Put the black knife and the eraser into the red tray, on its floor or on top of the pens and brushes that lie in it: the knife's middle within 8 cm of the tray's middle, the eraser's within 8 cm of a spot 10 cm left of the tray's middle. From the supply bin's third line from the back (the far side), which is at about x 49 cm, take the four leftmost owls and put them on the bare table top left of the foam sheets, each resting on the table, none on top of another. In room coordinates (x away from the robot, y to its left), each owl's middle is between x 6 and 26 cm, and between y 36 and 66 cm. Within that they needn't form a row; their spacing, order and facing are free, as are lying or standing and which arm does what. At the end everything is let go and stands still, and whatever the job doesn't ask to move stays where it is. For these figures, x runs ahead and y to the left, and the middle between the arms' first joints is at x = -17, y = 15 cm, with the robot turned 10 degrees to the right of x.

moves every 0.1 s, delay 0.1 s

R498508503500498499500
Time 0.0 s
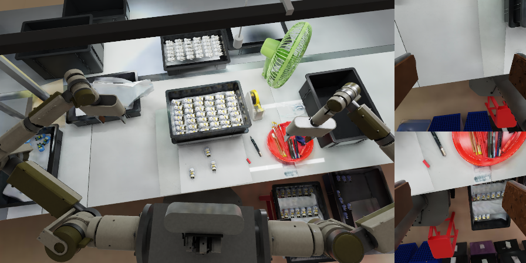C568 R610730335499600499600501495084 L414707349500600502600500497084

R493528509500494498500
R484555515499489497500
R475578514499483496500
R464595507499478497500
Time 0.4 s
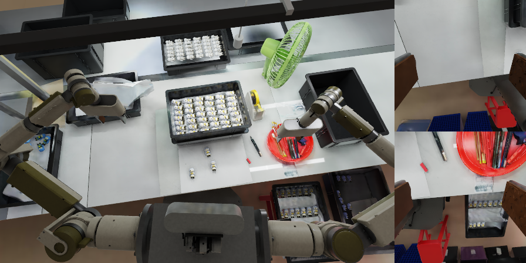C568 R603751341503600500599497512084 L414707349500600502600500497084

R455602495498476499500
R449600483498476501500
R449588474498477502500
R457567472498482503500
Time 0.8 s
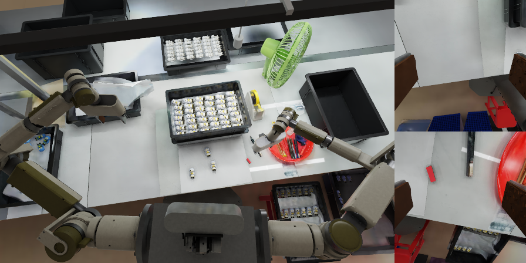C568 R582791338502600501588498547084 L414707349500600502600500497084

R473540479498490503500
R491516491499497501500
R500503498
R502500500
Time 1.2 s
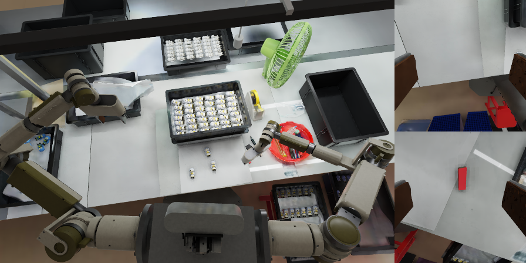C568 R574801333499600500583501555084 L414707349500600502600500497084

R503500501
R503500501
R503500500
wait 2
R499500498500498499500
R495501492500491499500
R490502485499483500500
R486502478499477500500
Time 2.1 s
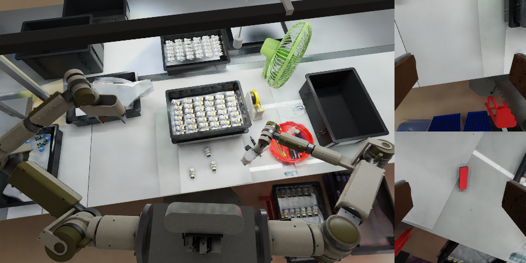C568 R572801330500600500576500565084 L414707349500600502600500497084

R483502474499472500500
R482501471499469500500
R481500469500467500500
R482500470500468501500
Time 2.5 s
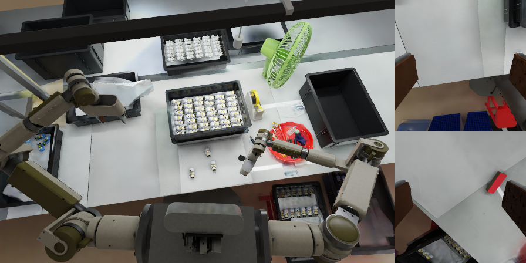C568 R565801318501600500537500593084 L414707349500600502600500497084

R484499473500472501500
R487498477500476500500
R489498481500481501500
R493499489500489501500
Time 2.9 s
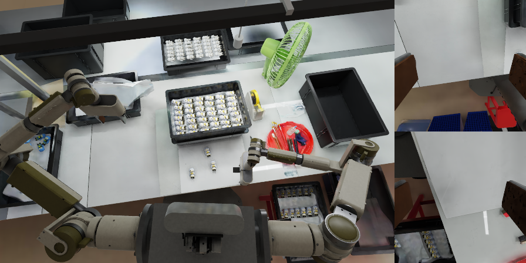C568 R559801309500600500501500600084 L414707349500600502600500497084

R498500496500496500500
hold
hold
hold
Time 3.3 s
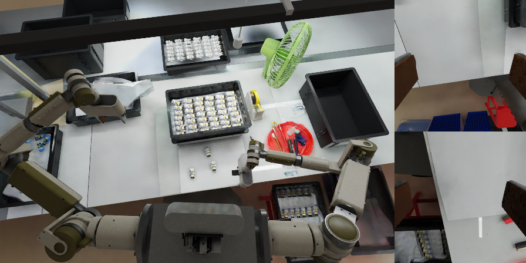C568 R558801308500600500498500600084 L414707349500600502600500497084

hold
R501501502500502500500
R504502507500509500500
R508503514500517500500
R513505522499524499500
R517505527499529499500
R519504529500532499500
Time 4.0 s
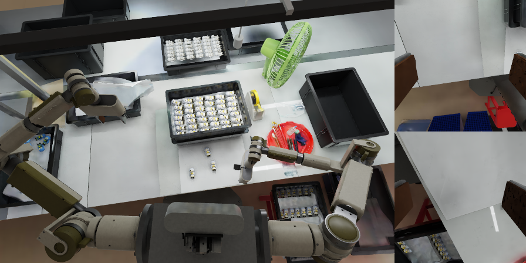C568 R563803316500600499532501595084 L414707349500600502600500497084

R521504531501534499500
R520503530501532500500
R519502528500530500500
R518501525500527500500
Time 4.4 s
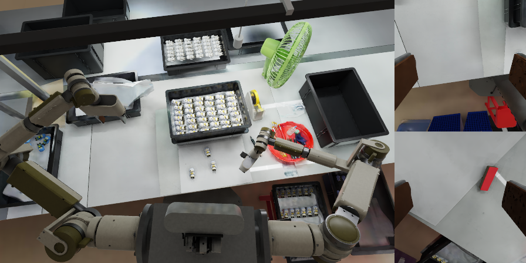C568 R571804328500600499573501568084 L414707349500600502600500497084

R514500519501519500500
R510500512501511500500
R504500505500505500500
hold
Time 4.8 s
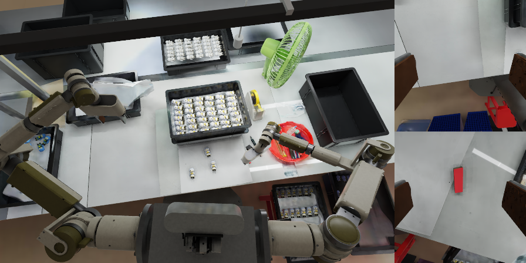C568 R576805333500600500585500553084 L414707349500600502600500497084

hold
hold
hold
R500506500500500500460
R499512500500499500460
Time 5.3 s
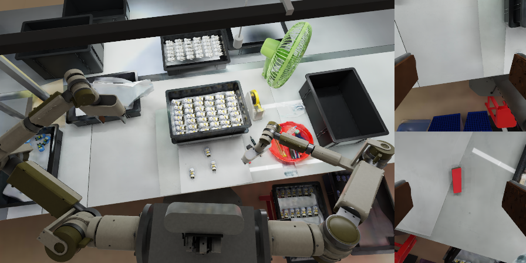C568 R576805334500600500586500552063 L414707349500600502600500497084

R499515499500499500464
R499514499500500500478
R499514499500500500492
R499513499
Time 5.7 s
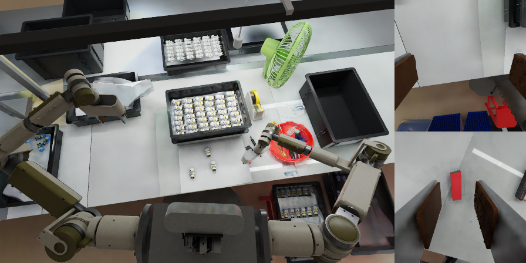C568 R575811334500600500585500552029 L414707349500600502600500497084

R500509499
R500507499
R500508499
R500508499
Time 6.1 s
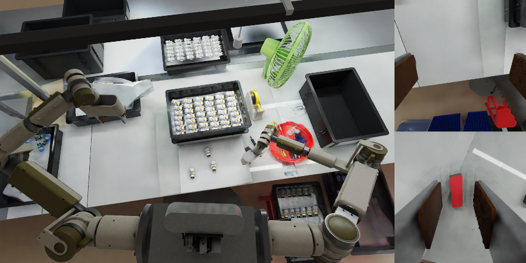C568 R575815333500600500585500552028 L414707349500600502600500497084

R500507500
R500505500
R500504499
R499502499500500500471
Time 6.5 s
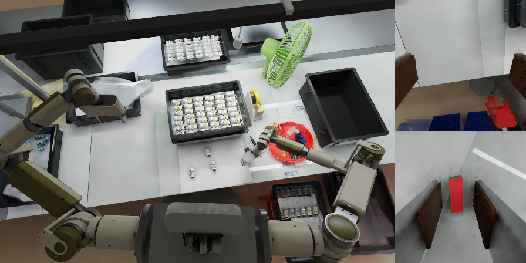C568 R575817333500600500585500552028 L414707349500600502600500497084

R499501500500500500471
R500500500500500500490
R500500500500500500490
R500500500500500500490
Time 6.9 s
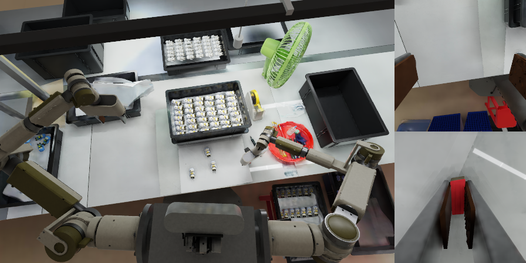C568 R575817333500600500585500552010 L414707349500600502600500497084

R500494500
R500488500
R500486501
R500486501
R500486500
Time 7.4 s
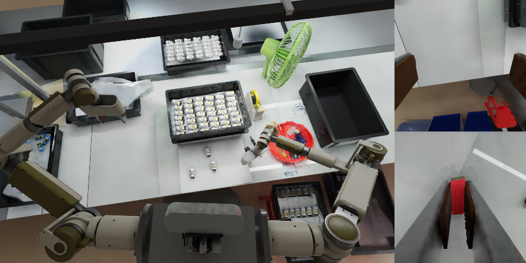C568 R575812333500600500585500553010 L414707349500600502600500497084

R500491500
R500497501
hold
hold
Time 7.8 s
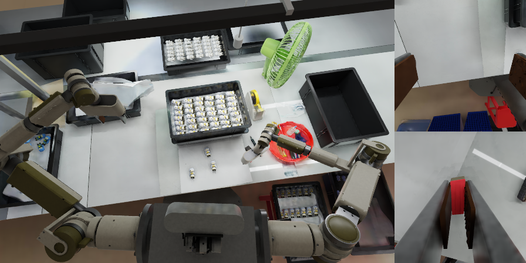C568 R575810333500600500585500553010 L414707349500600502600500497084

R525497516499506499490
R581487547499519498490
R623473568500530499490
R606471554502526501490
R548484523502512501490
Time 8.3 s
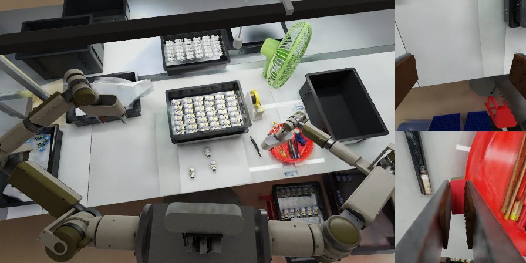C568 R615802353500600500598500522010 L414707349500600502600500497084

R510496504
hold
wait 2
R500506500
R500512500
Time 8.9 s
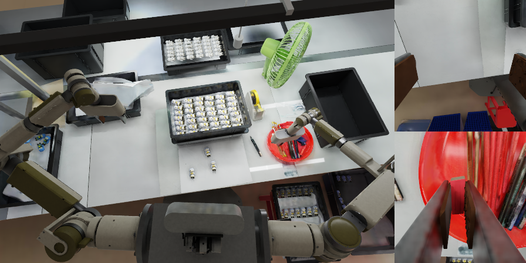C568 R617801354500600500598500520010 L414707349500600502600500497084

R500515499
R499514499
R500514499
R500515500
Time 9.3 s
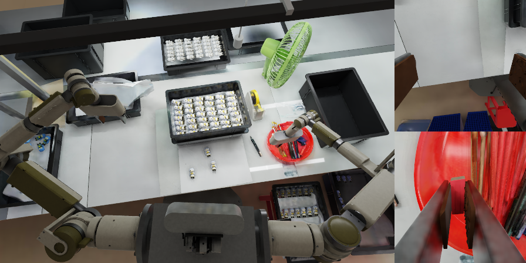C568 R617807354499600500598501520010 L414707349500600502600500497084

R500515500
R500512499
R500509499
R499507499
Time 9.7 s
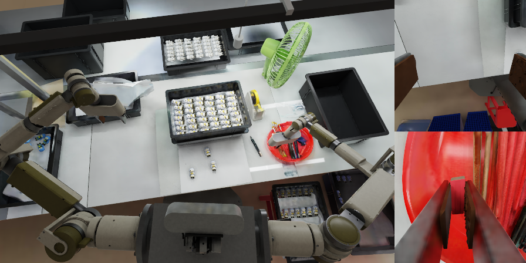C568 R617812354499600500598501520010 L414707349500600502600500497084

R500506500
R500505500
R500503500500500500518
R500501500500500500518
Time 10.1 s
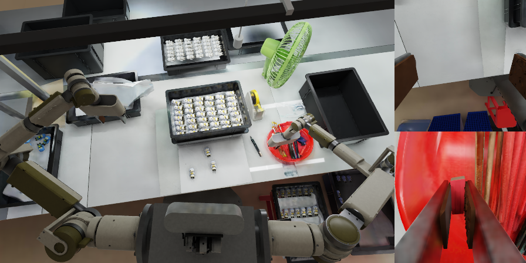C568 R617814354499600500598501520019 L414707349500600502600500497084

R500500500500500500508
hold
hold
hold
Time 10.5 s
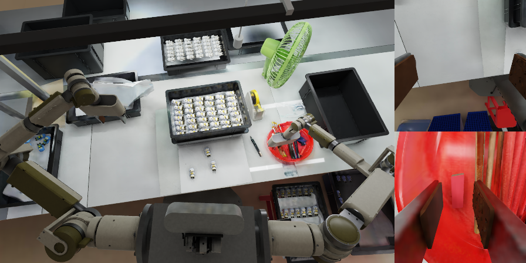C568 R617814354499600500598501520027 L414707349500600502600500497084

R500494500
R500488500
R500486501
R500486501
R500485500
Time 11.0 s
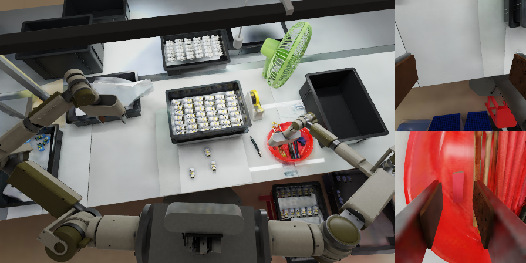C568 R616810354500600500598500521027 L414707349500600502600500497084

R500485500
R500485501
R500488501
R501494500
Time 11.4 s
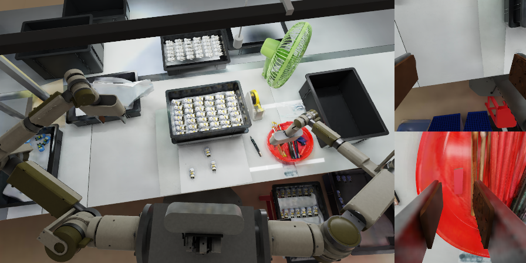C568 R616804354500600500598500521027 L414707349500600502600500497084

hold
hold
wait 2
R468501505502494500500
R409501511507484502500
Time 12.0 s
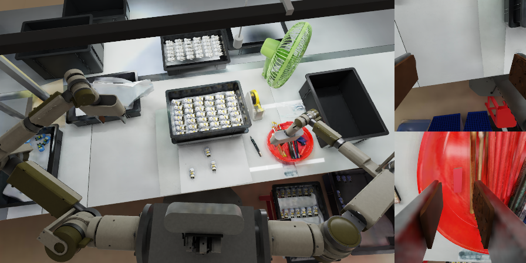C568 R613804355501600501597499523027 L414707349500600502600500497084

R394498508508482504500
R443498501504490502500
R488500500
hold
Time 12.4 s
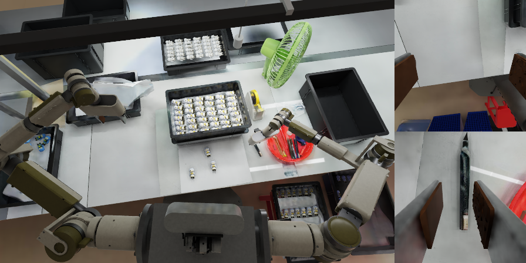C568 R586803358496600508592500539027 L414707349500600502600500497084

hold
hold
R502506500
R503511499
R503513498
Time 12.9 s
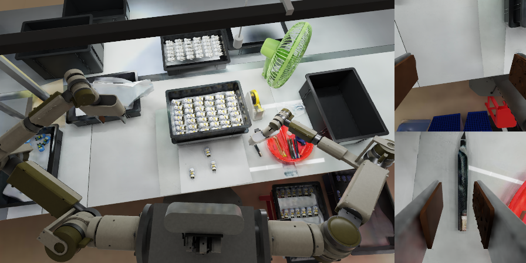C568 R586805358497600508592500538027 L414707349500600502600500497084

R503514498499501500500
R503515497
R503514498
R503514498
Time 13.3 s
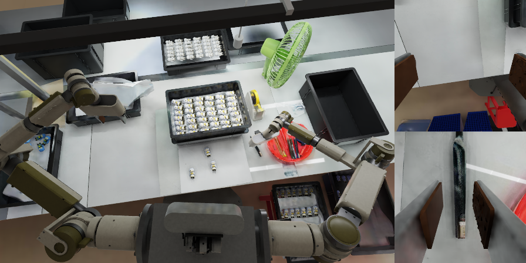C568 R588811357497600508593500537027 L414707349500600502600500497084

R503513498
R502511498
R500510499
R500508500
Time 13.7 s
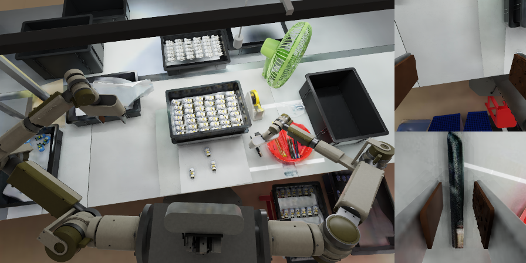C568 R589816357497600508593500537027 L414707349500600502600500497084

R500507500
R500505499
R499504499
R500502500500500500472
